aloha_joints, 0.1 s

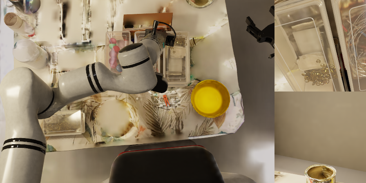R joints -10 120 -56 -105 -103 -61 118, 419 -321 212, 92 27 -29, 29 -96 1, 64. L joints -77 -106 130 79 140 75 -62, 439 -58 146, 51 -22 -83, 38 93 -2, 4. Camera 147 -17 866, 17 7 -98, -10 -99 -9
[-1.339, -1.853, 2.260, 1.384, 2.451, 1.306, -1.080, 0.07, -0.176, 2.098, -0.984, -1.825, -1.799, -1.068, 2.065, 1.00]

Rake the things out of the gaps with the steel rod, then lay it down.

[-1.311, -1.849, 2.283, 1.474, 2.482, 1.343, -1.130, 0.00, -0.176, 2.098, -0.984, -1.825, -1.799, -1.068, 2.065, 1.00]
